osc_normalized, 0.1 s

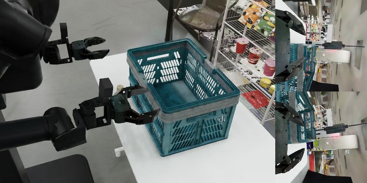R 385 -196 296, 100 6 -5, 6 -100 -8, 94. L 333 221 288, 100 -7 2, -7 -100 5, 94. Camera 66 -900 960, 25 73 -63, 94 -33 -1

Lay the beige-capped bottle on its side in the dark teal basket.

[0.000, 0.000, 0.000, 0.000, 0.000, 0.000, -1.00, -0.018, -0.020, -0.037, 0.005, 0.010, -0.013, -1.00]
